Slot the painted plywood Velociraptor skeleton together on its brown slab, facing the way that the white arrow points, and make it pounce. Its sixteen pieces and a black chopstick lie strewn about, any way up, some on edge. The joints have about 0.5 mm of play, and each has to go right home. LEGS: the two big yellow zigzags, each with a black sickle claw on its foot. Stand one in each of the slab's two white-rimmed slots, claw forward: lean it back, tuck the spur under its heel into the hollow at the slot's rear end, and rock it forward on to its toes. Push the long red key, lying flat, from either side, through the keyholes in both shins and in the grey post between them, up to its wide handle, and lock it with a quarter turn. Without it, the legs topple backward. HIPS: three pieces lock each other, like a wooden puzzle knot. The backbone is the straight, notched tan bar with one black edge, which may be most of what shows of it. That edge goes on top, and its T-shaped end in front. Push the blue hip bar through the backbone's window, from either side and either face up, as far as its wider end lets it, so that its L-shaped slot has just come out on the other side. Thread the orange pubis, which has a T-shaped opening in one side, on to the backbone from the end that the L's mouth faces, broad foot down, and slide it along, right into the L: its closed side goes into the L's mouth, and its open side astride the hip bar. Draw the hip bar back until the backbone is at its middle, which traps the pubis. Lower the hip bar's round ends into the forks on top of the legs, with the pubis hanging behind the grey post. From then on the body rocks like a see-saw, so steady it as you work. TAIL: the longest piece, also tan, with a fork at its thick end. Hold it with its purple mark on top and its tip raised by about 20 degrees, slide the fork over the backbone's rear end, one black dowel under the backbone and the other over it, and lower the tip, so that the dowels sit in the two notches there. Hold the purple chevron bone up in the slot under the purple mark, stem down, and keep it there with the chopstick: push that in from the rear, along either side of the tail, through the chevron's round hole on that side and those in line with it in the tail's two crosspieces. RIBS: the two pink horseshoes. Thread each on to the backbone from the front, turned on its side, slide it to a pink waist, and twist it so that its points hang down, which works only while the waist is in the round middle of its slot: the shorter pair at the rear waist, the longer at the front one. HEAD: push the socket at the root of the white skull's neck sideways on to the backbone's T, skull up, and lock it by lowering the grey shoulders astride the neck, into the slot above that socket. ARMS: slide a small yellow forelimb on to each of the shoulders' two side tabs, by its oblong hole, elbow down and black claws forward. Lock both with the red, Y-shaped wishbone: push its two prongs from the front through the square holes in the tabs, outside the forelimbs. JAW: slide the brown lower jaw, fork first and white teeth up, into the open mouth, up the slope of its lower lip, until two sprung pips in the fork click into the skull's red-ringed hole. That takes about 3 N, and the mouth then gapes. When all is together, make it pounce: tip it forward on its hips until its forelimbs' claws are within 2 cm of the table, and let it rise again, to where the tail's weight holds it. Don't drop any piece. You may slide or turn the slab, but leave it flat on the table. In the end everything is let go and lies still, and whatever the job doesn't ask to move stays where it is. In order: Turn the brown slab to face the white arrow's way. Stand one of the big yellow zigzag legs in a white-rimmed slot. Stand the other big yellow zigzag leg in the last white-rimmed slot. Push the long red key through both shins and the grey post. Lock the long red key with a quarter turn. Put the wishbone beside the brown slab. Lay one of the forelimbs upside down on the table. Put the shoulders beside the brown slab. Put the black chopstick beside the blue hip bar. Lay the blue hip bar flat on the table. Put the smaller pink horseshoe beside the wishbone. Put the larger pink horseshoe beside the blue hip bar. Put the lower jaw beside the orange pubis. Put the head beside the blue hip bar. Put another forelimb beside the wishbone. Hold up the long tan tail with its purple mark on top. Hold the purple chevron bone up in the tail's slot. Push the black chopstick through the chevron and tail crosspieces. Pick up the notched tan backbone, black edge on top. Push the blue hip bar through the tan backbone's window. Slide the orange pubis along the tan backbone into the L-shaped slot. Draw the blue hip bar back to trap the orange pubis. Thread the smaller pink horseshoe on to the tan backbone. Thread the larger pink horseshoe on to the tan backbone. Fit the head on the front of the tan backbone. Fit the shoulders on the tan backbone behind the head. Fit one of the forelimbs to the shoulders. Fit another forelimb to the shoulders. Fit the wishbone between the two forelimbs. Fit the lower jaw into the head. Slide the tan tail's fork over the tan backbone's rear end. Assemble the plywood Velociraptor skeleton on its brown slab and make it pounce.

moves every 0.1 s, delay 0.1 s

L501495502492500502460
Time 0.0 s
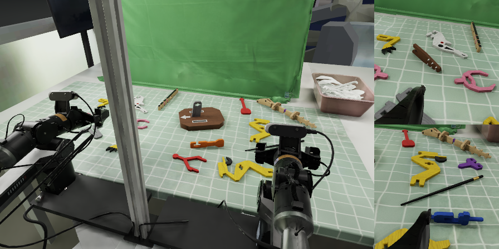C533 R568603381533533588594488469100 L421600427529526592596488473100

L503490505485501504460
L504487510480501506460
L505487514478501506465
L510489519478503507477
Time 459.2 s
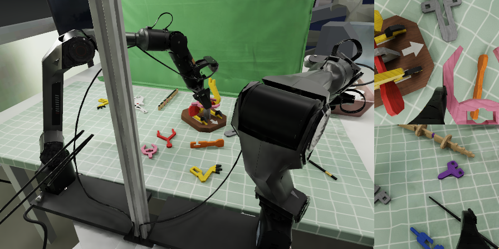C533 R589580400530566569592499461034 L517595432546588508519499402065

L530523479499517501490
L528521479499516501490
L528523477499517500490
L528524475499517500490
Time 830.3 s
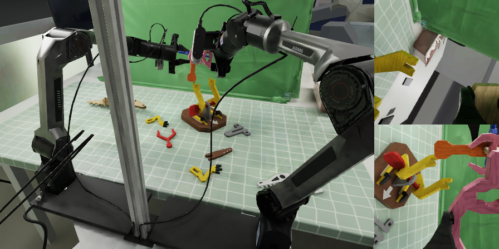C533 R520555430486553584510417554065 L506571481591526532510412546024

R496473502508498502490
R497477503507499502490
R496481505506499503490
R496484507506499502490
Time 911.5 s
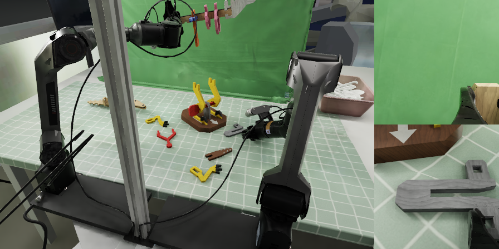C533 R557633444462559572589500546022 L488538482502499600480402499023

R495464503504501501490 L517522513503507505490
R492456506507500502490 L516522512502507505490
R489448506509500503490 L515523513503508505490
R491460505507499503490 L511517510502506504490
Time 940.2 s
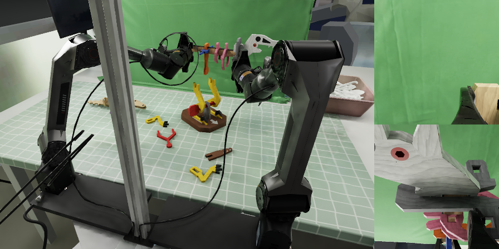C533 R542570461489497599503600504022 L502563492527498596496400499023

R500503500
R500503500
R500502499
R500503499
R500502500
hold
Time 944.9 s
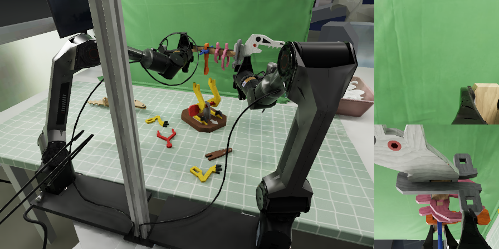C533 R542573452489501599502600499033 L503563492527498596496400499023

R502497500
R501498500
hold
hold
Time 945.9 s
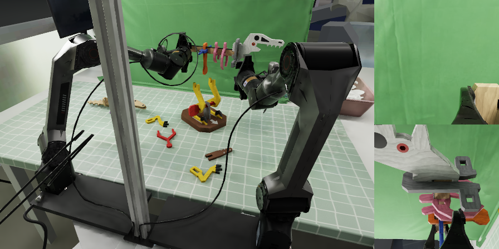C533 R542573450489502599505600498050 L500563492523498597494400499023

R479536497484494481500 L464514508496486497490
R478536497484494480500 L463514507496485497490
R478534496484493480500 L473510505497490498490
R478532495485492481500 L484506503498494499490
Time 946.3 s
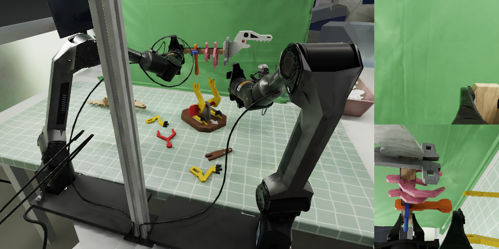C533 R536583447484520597525596484050 L490567495508501600491400501023

R479532493485491481500 L493503501
R479532492486490481500 L497502501
R479532490486489481500 L498502501
R479532489486488481500 L498502500
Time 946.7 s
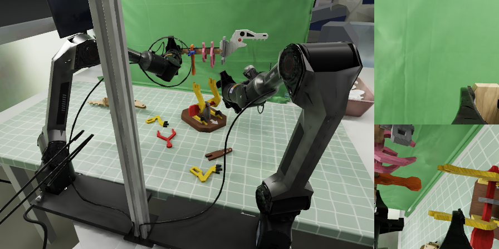C533 R530591444481536591546585476050 L487568495504501600490401502023

R479533486485488481500 L498501500
R479533485485487481500 L498501500
R480531483486486482500 L499501501
R481530482486486482500
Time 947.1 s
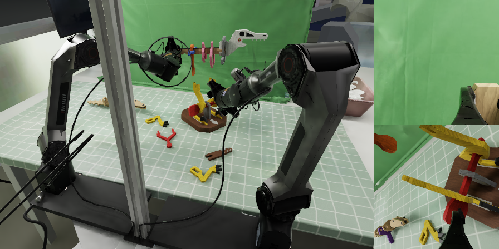C533 R524599440478552582565571472050 L487568495504502600490401502023

R482529480487485482500
R482528479487484481500
R483527478487484482500
R484526477487484482500
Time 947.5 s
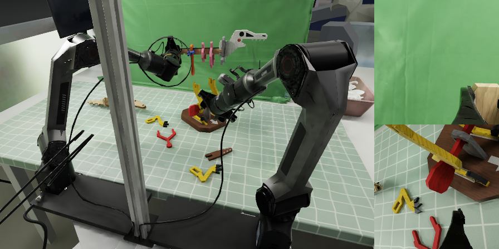C533 R519606434476566571581554477050 L487568495504502600490401502023

R486525476487483483500
R488524475487483483500
R488522473488482484500
R488521472487482484500
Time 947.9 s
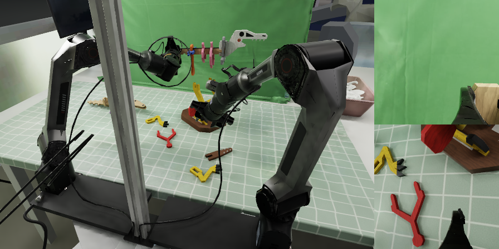C533 R515612426477578559592536488050 L487568495504502600490401502023

R489520471487482485500
R490519471487481485500
R491518469487481486500
R491517469487480486500
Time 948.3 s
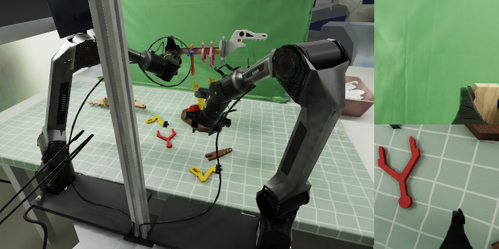C533 R512616418480587546598520504050 L487568495504502600490401502023

R492515468487480487500
R493514468487480487500
R494513467487480487500
R495512467487480488500
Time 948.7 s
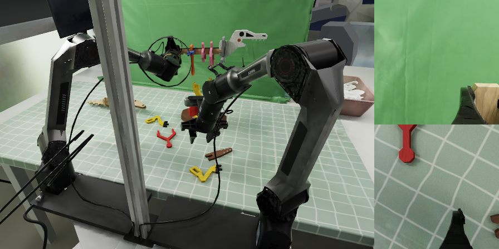C533 R510619409484593532597508524050 L487568495504502600490401502023

R496510466486480488500
R497509466486480489500
R498507475489486492500
R498506477490487493500
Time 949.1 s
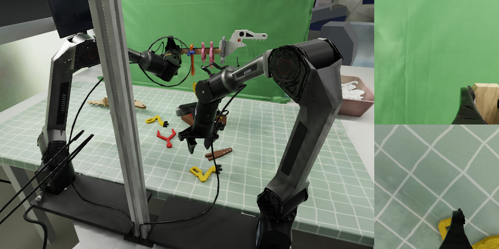C533 R509621401490598519590501544050 L487568495504502600490401502023

R498505478491487493500
R498505477490487493500
R499505482492491495500
R500504484492493496500
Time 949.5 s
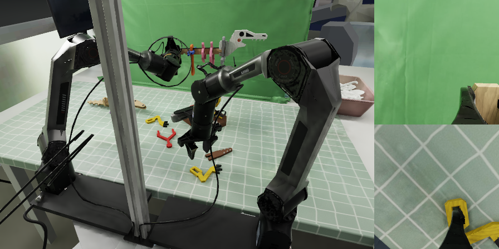C533 R509621396494599511583499555050 L487568495504502600490401502023

R500504485493493496500
R499503484493492496500
R499503484492492496500
R499503484492493496500
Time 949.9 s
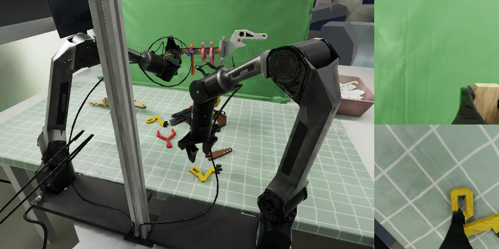C533 R509621393496600507579499561050 L487568495504502600490401502023

R499503485493493496500
R500503488494495496500
R500503491495497497500
R500503493496499498500
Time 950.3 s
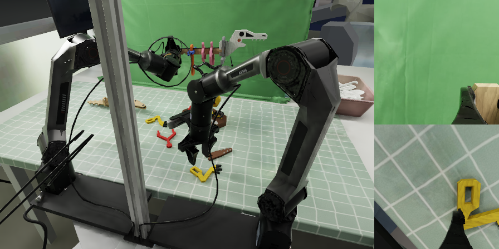C533 R509621390498600504575499566050 L487568495504502600490401502023

R499504493496499498500
R499504493496499498500
R499503494496499498500
R500502495497499499500
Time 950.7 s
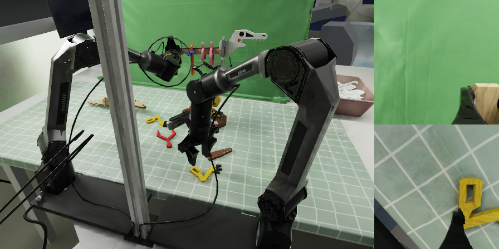C533 R509622390499600502575499567050 L487568495504502600490401502023

R500501497
R500501498
hold
hold
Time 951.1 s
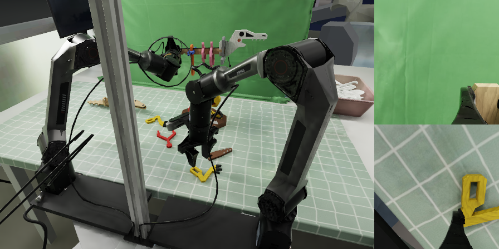C533 R509622389500600500574500567050 L487568495504502600490401502023

hold
R500510499
R500519499
R500518498
R499518500
R499516501
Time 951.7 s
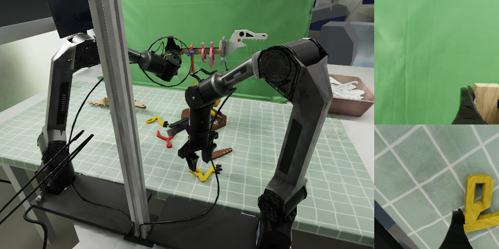C533 R509626388501600499574500567050 L487568495504502600490401502023

R500517501
R500515500
R500511500
R500509500
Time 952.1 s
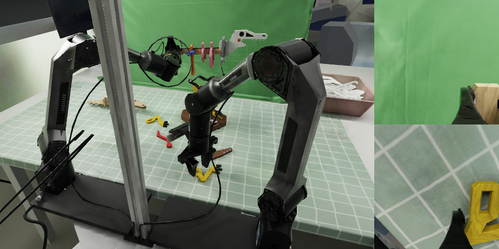C533 R509631388501600499574500567050 L487568495504502600490401502023

R500509500
R500511500
R500511500
R500508500
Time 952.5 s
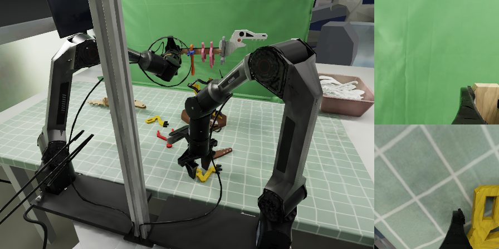C533 R509634388500600499574500567050 L487568495504502600490401502023

R500505500
R500503500
R500502500
hold
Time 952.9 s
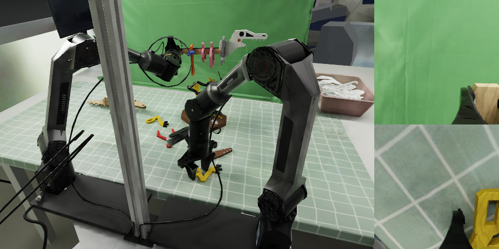C533 R509635388500600499574500567050 L487568495504502600490401502023

hold
hold
hold
hold
R500501500500500500460
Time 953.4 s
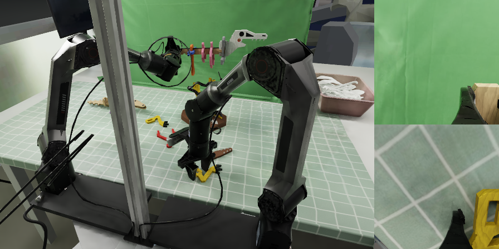C533 R509635388500600499574500567050 L487568495504502600490401502023

R500501500500500500460
R501501500500500500465
R502501500500500499476
R502501500500500499476
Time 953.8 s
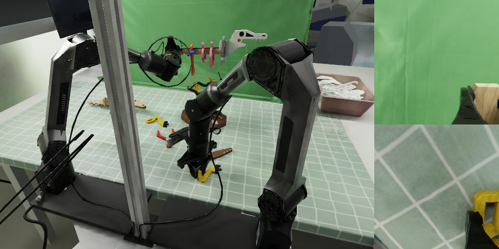C533 R508635388500600500574501567025 L487568495504502600490401502023

R501501500500500500476
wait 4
R500487499
R500473499
R496469506502504505490
R490469515505508511490
R485474524508512516490
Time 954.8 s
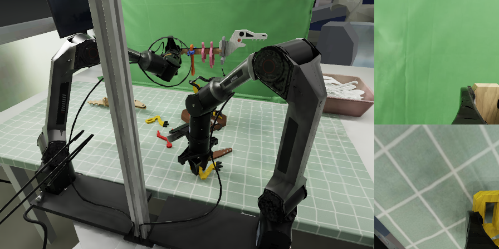C533 R509630388499600500575501566025 L487568495504502600490401502023

R483475530510514519490
R484473536512515519490
R486471538513516519490
R490469540514516518490
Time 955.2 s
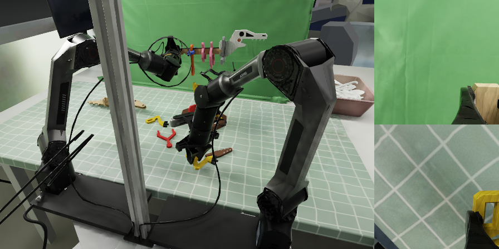C533 R505625395482598509583510554025 L487568495504502600490401502023

R492467541515516518490
R497465542516516517490
R501464542516516516490
R506462541516517515490
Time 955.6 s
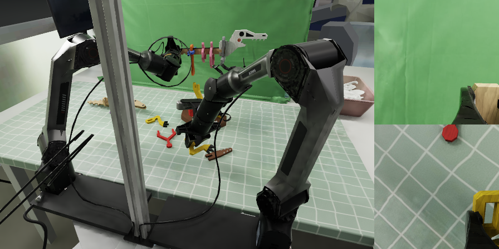C533 R503618407469591526589519541025 L487568495504502600490401502023

R510462540516517514490
R514460539517518513490
R518460538517518513490
R523459537517518511490
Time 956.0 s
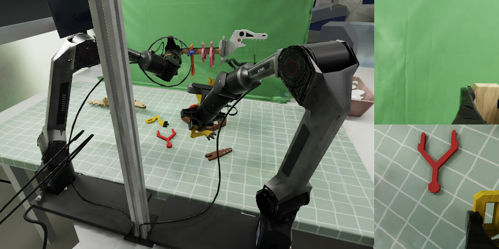C533 R506609419464581546593526527025 L487568495504502600490401502023

R526458537518519510490
R529458536518519508490
R532458536519519508490
R534458535520519507490
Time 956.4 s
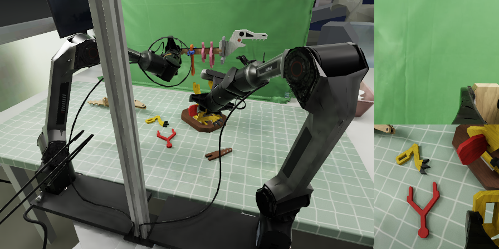C533 R514600430468569566594531513025 L487568495504502600490401502023

R534457535521518505490
R531456535522517503490
R529456535523515500490
R523458537524513497490
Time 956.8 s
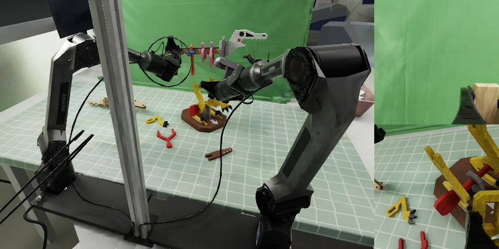C533 R524590441480553583594535501025 L487568495504502600490401502023

R519461538524512494490
R512466536523511490490
R506469534522510487490
R502473529521510485490
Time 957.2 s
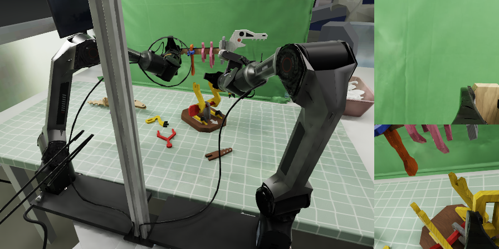C533 R530583452495534594596527495025 L487568495504502600490401502023

R502475526520510485490
R501478517515507489490
R502479514514508489490
R501479512514510488490
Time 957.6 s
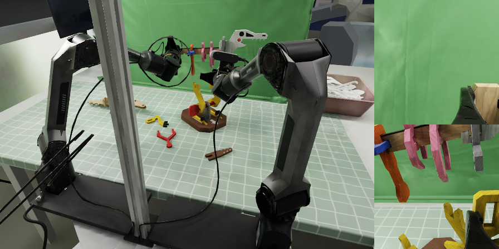C533 R531579459508518598599513490025 L487568495504502600490401502023

R501480511515512485490
R501481508515514484490
R502483507512510489490
R503484508508506494490
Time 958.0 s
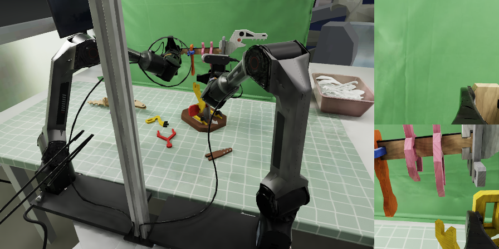C533 R531577462521503598598498479025 L487568495504502600490401502023

R502485510505503498490
R503486511504502499490
R504487511504502499490
R505488508504502500490
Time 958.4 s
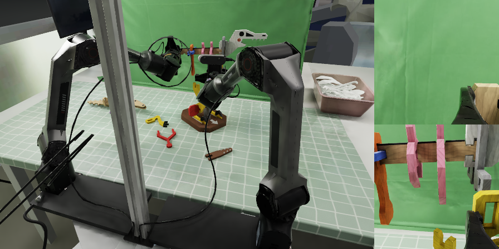C533 R531576464524499597597494476025 L487568495504502600490401502023

R503488505504501500490
R502487503504501500490
R502487503503500500490
R502487503503500501490
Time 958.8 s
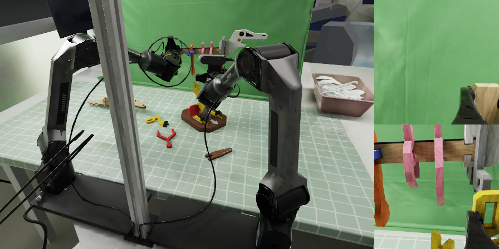C533 R531577465525498597597494475025 L487568495504502600490401502023

R501487503503500501490
R500489502
R500492501
R500495500
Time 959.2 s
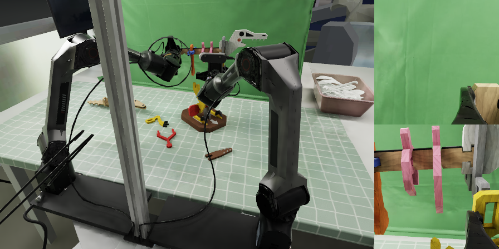C533 R532575466525497597597495475025 L487568495504502600490401502023

R500496500
R500497500
R500498500
hold
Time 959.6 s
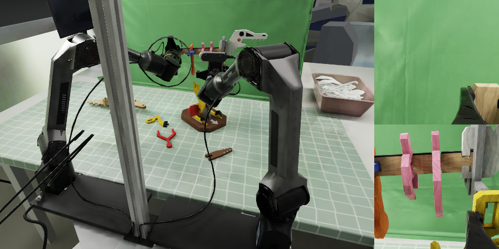C533 R532574466525496597597495475025 L487568495504502600490401502023

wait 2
R501499502501501499490
R502498504
R502499506
R503501508
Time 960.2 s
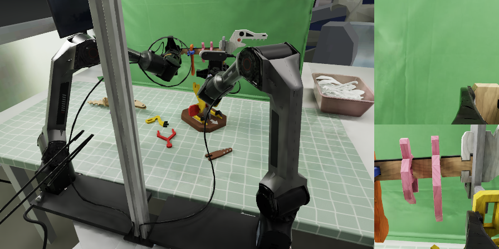C533 R532572466525495597597495475025 L487568495504502600490401502023

R502504506
R500507504
R499509503
R499509502
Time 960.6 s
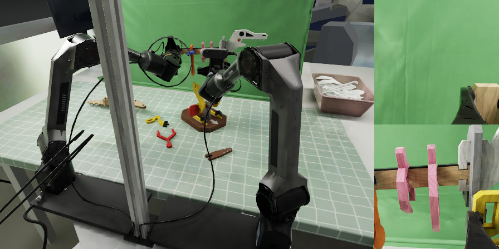C533 R533571468526494596596496474025 L487568495504502600490401502023

R499509502
R499508502
R499507502
R499504501
hold
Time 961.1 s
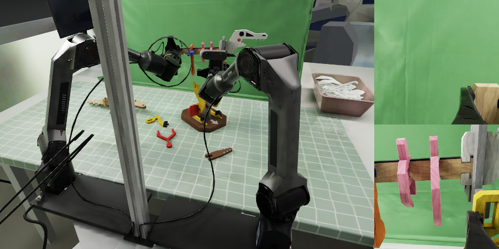C533 R533573468526495597596495474025 L487568495504502600490401502023

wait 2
R500500502
R501500503
R502500504
R502500505500501500490
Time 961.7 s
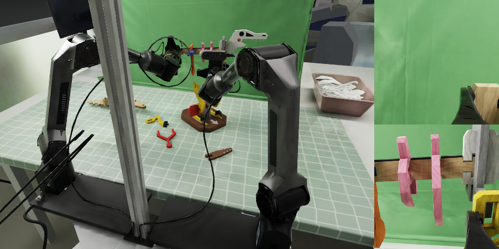C533 R533573469526495597596495474025 L487568495504502600490401502023

R502500505
R501500505
R502501503
R502501502
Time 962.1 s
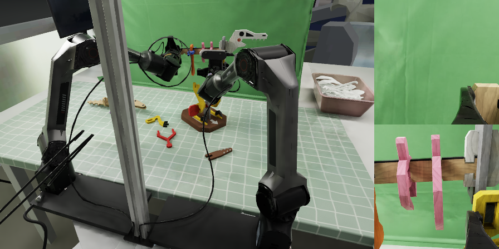C533 R533573470526495596596494474025 L487568495504502600490401502023

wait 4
R501500502
R502500504
R502500506
R502500507
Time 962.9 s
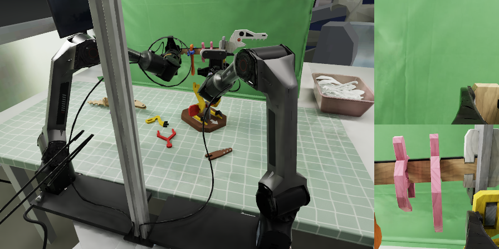C533 R534573471526495596596495473025 L487568495504502600490401502023

R502500507
R501500507
R501500507
R501500507
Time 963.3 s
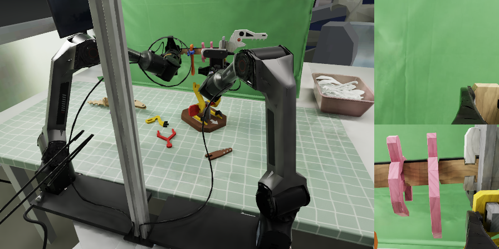C533 R534573474527495596596495473025 L487568495504502600490401502023

R501500505
R500500502
hold
hold
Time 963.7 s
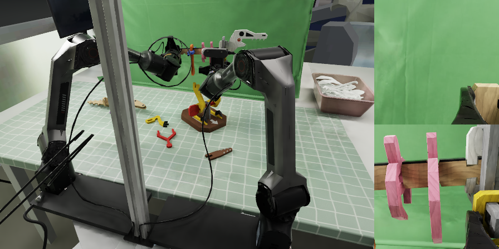C533 R535573475527495596596495473025 L487568495504502600490401502023

hold
R500500502
R500500503
R500500503
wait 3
